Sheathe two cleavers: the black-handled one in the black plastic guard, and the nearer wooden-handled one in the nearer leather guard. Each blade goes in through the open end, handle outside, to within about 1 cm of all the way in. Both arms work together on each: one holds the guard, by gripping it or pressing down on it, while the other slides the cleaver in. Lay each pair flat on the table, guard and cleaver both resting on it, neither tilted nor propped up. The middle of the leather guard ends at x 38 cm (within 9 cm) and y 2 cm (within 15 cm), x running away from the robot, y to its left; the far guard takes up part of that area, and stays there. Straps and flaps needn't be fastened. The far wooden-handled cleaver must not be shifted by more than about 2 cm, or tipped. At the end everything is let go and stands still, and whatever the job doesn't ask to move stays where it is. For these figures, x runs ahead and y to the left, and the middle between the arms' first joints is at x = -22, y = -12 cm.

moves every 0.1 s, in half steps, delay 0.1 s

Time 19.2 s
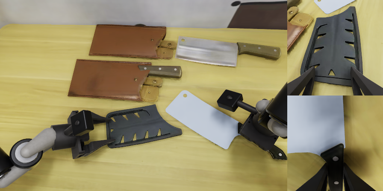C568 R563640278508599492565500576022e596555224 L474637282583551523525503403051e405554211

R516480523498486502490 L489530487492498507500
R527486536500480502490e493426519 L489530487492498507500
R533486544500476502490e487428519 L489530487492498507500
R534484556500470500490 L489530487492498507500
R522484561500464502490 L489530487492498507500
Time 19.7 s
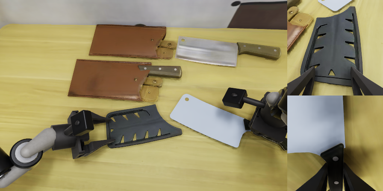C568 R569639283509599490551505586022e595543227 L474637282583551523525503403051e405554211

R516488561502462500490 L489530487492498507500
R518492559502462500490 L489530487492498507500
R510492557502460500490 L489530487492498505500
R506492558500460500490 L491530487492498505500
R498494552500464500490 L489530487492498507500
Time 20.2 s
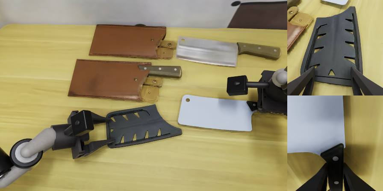C568 R573638297511599493518505598022e590538231 L474637282583551523525503403051e405554211

R496496550500466500490 L489530487492498507500
R489498545502472500490 L491530487492498505500
R489500541502476500490 L491530487492498505500
R488504525500482502490 L489530487492498507500
R491504519500490502490 L489530487492498507500
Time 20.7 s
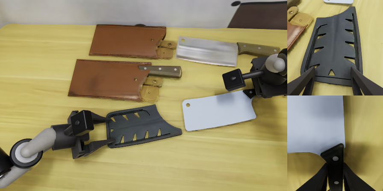C568 R573638308513599497491504600022e586539235 L474637282583551523525503403052e405554211

R495504508 L491530487492498505500
R494500504 L491530487492498505500
R494496502 L489530487492498507500
R496496502 L489530487492498507500
R498496502 L489530487492498507500
L489530487492498507500
R498498502 L489530487492498505500
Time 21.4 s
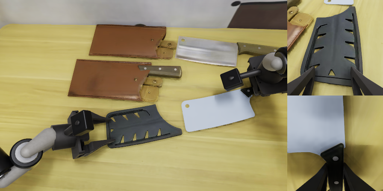C568 R572639309513599497488505599022e585540236 L474637282583551523525503403052e405554211

L489530487492498505500
L489530487492498507500
L489530487492498507500
R496500502502500496490 L491530487492498505500
R490500503502498494490 L489530487492498507500
R482502499 L489530487492498507500
R478502496 L489530487492498507500
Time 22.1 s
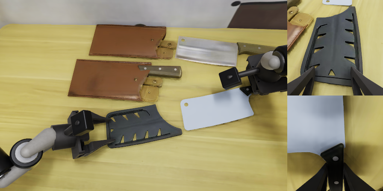C568 R571639310514599498488504599022e584541236 L474637282583551523525503403052e405554211

R482500495 L489530487492498507500
R486500495502500500490 L489530487492498507500
R485500493504500504490 L491530487492498505500
R489500493506500506490 L491530487492498505500
R495500492504502504490 L489530487492498507500
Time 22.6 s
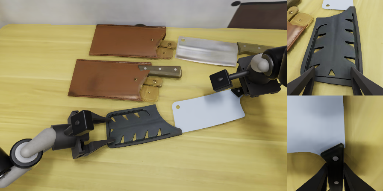C568 R565639309512599500486502599022e584541236 L474637282583551523525503403052e405554211

R497502490502504502490 L489530487492498507500
R496502494 L489530487492498507500
R500504496 L489530487492498505500
R504504496 L491530487492498505500
R504504498 L489530487492498507500
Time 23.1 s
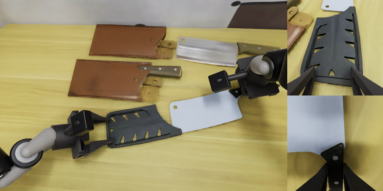C568 R564639308510599501487500599022e585540236 L474637282583551523525503403052e405554211

R504504498 L489530487492498507500
R504504498 L491530487492498505500
R504502498 L491530487492498505500
R504502498 L489530487492498507500
R504502498 L489530487492498507500
L489530487492498505500
L491530487492498505500
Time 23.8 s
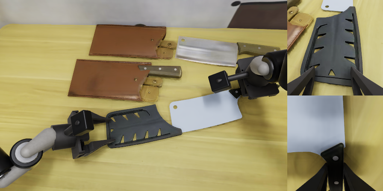C568 R564639308510599501488500599022e585540235 L474637282583551523525503403052e405554211

R496502494500500502490 L489530487492498507500
R487502491 L489530487492498507500
R475500492 L489530487492498505500
R466498494 L489530487492498505500
R456498495 L489530487492498507500
R441498494 L489530487492498507500
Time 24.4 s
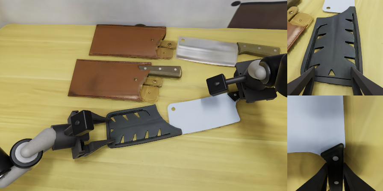C568 R562639306511599501489500599022e585540235 L474637282583551523525503403052e405554211

R431498495 L489530487492498507500
R423496493500496506490 L489530487492498505500
R413494494500494506490 L489530487492498505500
R413494492498494504490 L489532487492498505500
R417494492 L489534487492496507500e502510498
